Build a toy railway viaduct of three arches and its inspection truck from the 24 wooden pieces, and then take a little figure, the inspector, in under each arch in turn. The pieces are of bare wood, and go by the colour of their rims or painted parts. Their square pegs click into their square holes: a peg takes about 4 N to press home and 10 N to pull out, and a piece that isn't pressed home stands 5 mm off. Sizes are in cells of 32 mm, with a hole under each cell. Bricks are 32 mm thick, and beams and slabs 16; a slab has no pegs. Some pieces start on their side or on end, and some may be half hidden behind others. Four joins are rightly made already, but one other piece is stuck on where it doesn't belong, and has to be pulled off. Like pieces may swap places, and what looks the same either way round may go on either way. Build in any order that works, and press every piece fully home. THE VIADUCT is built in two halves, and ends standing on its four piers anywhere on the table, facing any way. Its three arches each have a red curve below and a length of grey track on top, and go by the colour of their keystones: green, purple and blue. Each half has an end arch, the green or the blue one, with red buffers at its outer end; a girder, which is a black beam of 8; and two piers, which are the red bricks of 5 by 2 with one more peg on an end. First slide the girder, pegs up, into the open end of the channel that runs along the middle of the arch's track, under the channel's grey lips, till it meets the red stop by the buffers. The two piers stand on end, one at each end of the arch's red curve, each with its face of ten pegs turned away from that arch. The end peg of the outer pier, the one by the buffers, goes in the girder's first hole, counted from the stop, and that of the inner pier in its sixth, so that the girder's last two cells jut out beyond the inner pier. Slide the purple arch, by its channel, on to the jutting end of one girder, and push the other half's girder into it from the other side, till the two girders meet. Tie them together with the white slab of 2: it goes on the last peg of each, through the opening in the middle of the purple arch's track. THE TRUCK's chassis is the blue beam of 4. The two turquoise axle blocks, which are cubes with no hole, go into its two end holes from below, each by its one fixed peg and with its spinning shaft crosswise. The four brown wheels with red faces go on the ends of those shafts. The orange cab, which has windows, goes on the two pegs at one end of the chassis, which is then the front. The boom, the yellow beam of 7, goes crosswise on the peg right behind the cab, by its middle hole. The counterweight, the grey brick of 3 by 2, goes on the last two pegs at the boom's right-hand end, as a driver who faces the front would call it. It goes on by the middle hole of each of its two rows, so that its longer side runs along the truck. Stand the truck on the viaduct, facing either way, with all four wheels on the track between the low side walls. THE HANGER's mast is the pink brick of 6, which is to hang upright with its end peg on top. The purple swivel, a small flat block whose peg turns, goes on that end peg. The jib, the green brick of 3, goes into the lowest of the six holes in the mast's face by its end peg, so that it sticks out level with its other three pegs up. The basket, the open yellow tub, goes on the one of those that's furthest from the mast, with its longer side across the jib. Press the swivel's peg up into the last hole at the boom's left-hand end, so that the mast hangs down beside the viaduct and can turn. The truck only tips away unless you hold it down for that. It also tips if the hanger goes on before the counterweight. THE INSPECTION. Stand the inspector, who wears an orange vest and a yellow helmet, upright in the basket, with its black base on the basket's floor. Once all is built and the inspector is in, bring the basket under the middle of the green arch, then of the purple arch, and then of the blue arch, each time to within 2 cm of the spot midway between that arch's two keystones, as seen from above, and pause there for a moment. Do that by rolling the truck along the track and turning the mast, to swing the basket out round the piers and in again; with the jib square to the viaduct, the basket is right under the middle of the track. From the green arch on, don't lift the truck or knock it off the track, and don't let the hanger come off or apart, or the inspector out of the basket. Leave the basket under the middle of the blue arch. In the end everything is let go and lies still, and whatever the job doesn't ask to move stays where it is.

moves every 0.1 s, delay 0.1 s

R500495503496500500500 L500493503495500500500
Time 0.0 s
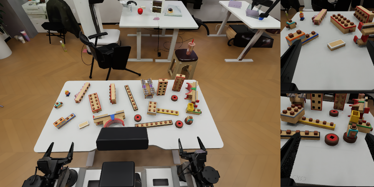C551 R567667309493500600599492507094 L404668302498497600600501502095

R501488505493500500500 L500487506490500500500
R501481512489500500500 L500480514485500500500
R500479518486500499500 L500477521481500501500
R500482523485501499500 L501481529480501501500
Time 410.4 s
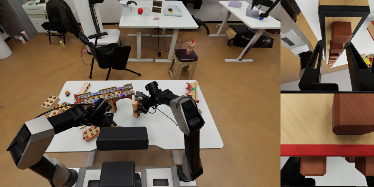C551 R496676360431572511517501598063 L468671323537592513516480597031

R474496485501488501490 L483492494
R473496484501488501490 L484492494502501501490
R471495482501485501490 L481492493502502501490
R474496484501487501490 L483492494502502501490
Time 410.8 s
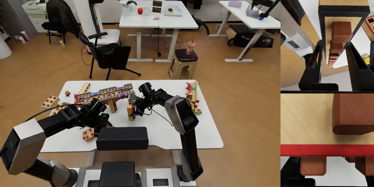C551 R487676353430572498499501600063 L461668321535593514521478595031

R474497484501488501490 L486493496501501501490
R474497484501487501490 L488495495501502501490
R474497485501488502490 L488495496
R484497491501493502490 L493496497
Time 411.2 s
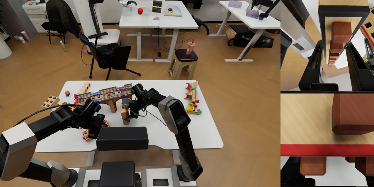C551 R476676345431571485480501598063 L456666319534593515524476594031

R491503495501496501490 L496498499
R493507497500497501490 L498500499
R493509496500497501490
R494509495
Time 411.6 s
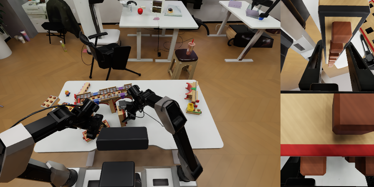C551 R474678344432571482476501597063 L455665318533593515524476594031

R495503497
R497502499
R497503500
R498505500
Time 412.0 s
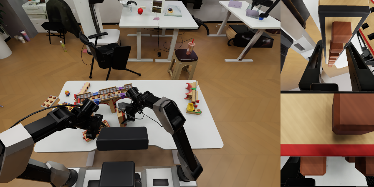C551 R473681343432571482474501597063 L455665318534593515523476594031

R498504499
R498503499
R498503499
R498501500
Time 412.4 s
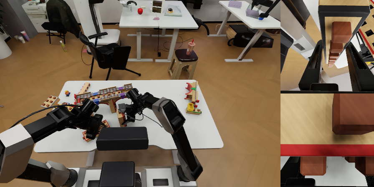C551 R473683343432571482474500597063 L455665318534593515523476594031

R498499499
R498499499
R498499499
R498499499
R498499499
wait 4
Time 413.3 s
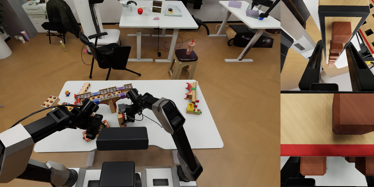C551 R473683343432571482474500597063 L455665318534593515523476594031

R500500500500499500521
R500499501500499500521
R500500500500500500518
hold
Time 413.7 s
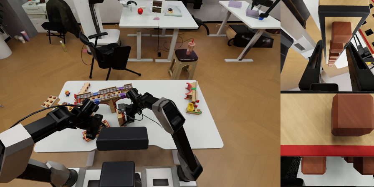C551 R472683343431570481474500596082 L455665318534593515523476594031

R501502500
hold
hold
R507494501
R512488503
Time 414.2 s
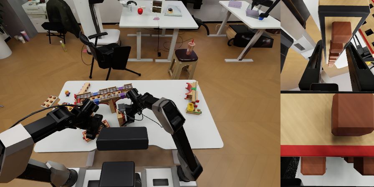C551 R473683342432570481473500596084 L455665318534593515523476594031

R519480507
R523474508
R529477512501505500500
R532482514501510500500
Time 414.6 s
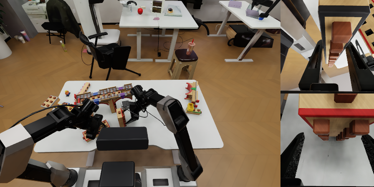C551 R481675345432571482475501597084 L455665318534593515523476594031

R525489511500508499500
R526496511500511498475
R530500514500515498475
R527500512500513499486
